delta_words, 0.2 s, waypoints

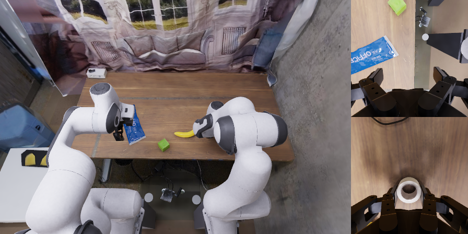R 211 1128 561, 0 100 1, -2 1 -100, 37. L -262 842 433, 1 100 1, 1 1 -100, 85. Camera 1155, 0 85 52, 100 0 0

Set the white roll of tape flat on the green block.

R left 3 up 64 near 5 tipright 1 close 36
